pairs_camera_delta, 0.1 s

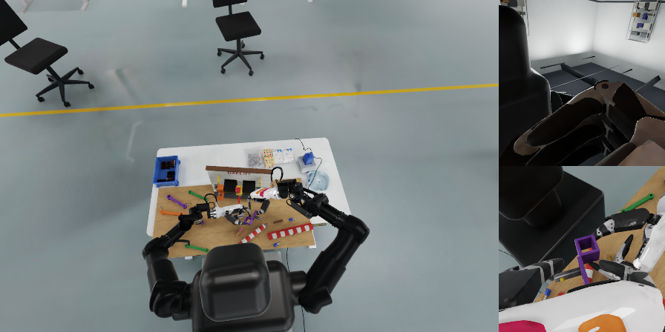R 20 206 1038, -36 87 33, -74 -49 47, 38, tips -25 115 190, -27 172 197, -32 130 140, -50 131 137, -69 135 136. L -8 263 1086, 76 51 -41, 65 -62 44, 32, tips 26 121 190, 26 173 196, 33 132 138, 50 134 137, 68 137 134. Camera 1314, 0 -49 -87

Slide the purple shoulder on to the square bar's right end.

R: position x=-13 y=+6 z=-2 rotation rx=+8.9 ry=-1.8 rz=-9.8 grip=+6 thumb thumb_x=+0 thumb_y=+0 thumb_z=+0 index index_x=+0 index_y=+0 index_z=+0 | L: position x=+0 y=+0 z=+0 rotation rx=+0.0 ry=-0.1 rz=+0.0 grip=-32 thumb thumb_x=+0 thumb_y=+0 thumb_z=+0
